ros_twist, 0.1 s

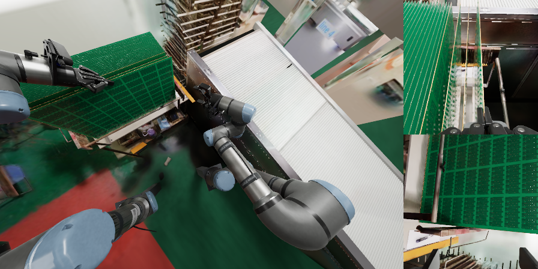R 512 -276 124, 74 50 -44, 40 19 90, 88. L 619 100 182, 19 -70 -69, -95 -30 5, 3. Camera 182 -100 674, 18 -23 -96, -32 -93 16

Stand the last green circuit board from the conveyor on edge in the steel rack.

right_twist: {linear: {x: 0.000, y: 0.000, z: 0.000}, angular: {x: 0.00, y: 0.00, z: 0.00}}
right_gripper: {position: 0.087}
left_twist: {linear: {x: 0.005, y: -0.001, z: -0.032}, angular: {x: 0.00, y: 0.00, z: 0.00}}
left_gripper: {position: 0.000}
